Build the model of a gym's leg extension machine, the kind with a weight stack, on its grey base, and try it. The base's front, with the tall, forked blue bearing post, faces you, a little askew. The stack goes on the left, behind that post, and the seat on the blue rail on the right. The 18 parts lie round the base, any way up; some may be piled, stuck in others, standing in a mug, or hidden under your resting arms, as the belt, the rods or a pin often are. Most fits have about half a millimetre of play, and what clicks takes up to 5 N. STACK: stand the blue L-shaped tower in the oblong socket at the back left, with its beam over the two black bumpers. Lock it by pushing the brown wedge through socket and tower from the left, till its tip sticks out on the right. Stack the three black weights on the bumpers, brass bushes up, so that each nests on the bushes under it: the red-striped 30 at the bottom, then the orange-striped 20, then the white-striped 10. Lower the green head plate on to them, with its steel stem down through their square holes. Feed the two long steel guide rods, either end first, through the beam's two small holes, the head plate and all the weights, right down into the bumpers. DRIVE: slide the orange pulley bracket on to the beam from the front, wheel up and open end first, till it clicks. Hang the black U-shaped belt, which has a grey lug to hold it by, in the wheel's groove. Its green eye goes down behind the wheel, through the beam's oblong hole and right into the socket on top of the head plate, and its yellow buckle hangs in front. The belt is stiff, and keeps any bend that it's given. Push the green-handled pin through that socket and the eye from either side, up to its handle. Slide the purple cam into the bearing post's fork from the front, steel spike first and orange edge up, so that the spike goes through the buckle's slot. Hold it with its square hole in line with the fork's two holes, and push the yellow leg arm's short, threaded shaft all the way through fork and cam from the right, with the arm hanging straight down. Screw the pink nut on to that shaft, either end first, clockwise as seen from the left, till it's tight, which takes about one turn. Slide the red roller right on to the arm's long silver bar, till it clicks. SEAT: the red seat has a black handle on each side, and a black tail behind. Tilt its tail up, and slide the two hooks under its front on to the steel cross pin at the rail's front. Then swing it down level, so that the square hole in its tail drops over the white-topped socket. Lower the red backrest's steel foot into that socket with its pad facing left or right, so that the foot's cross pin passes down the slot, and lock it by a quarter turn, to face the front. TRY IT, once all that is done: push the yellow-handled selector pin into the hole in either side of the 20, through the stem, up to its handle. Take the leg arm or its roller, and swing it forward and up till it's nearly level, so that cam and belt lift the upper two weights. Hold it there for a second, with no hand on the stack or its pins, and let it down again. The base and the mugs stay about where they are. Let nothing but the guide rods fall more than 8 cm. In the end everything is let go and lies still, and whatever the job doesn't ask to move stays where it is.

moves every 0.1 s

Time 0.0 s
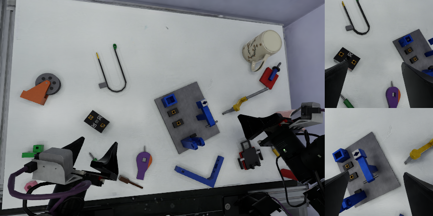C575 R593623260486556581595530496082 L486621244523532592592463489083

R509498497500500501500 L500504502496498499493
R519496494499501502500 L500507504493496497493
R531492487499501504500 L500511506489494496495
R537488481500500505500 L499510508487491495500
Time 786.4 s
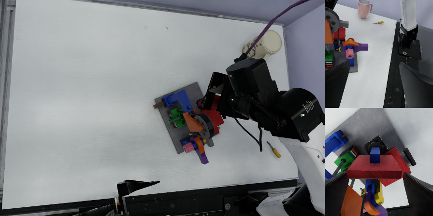C575 R570633270507593537598500482081 L523607211597495523522481404077

R499497501
R499498500
hold
hold
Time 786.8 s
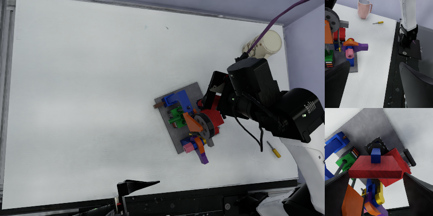C575 R570632271507592538598500481081 L523607211597495523522481404077

hold
R501505502
R502509504
R503511505
R503514505
R503516504
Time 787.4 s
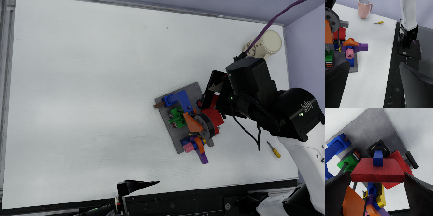C575 R569633272506592539598501481081 L523607211597495523522481404077

R503516504
R504515504
R505515504
R506515504
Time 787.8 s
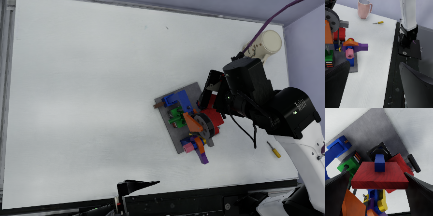C575 R569635273506592539598501481081 L523607211597495523522481404077

R506514503
R505512502
R505509501
R504508500
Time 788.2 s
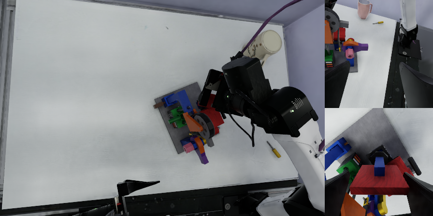C575 R569637274506592539598501481081 L523607211597495523522481404077

R505508500
R505508499
R504508499
R503506499
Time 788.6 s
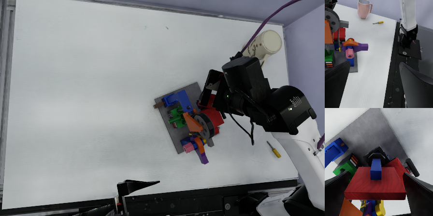C575 R570638274507592538598500481081 L523607211597495523522481404077

R500503499
hold
hold
hold
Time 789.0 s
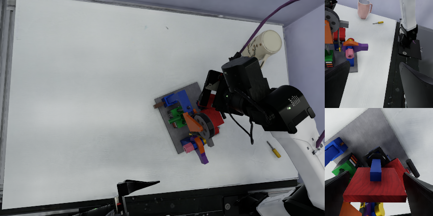C575 R570639274507593537598500482081 L523607211597495523522481404077

hold
R500499500501501500460
R500499500501501500460
R500499500501501500460
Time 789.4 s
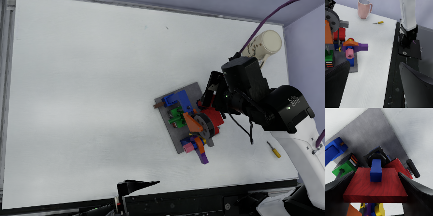C575 R570639274506593537598500482064 L523607211597495523522481404077

R500498499501501500460
R500498500501501500460
R501498500501501500460
hold
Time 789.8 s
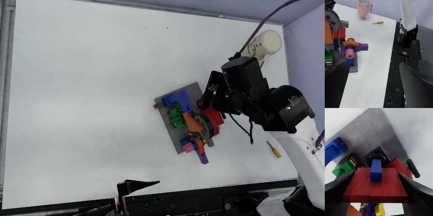C575 R570639274506593537598500482064 L523607211597495523522481404077

hold
hold
hold
R500500500500496500490
R500500499500492500490
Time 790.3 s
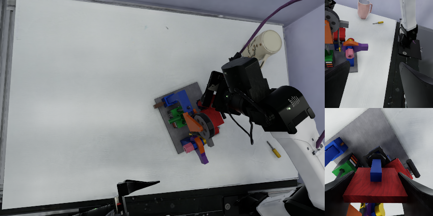C575 R570639274506592538598501482064 L523607211597495523522481404077

R499500499500484500490
R498501499500477500490
R498501499499473500490
R498501499499471500490
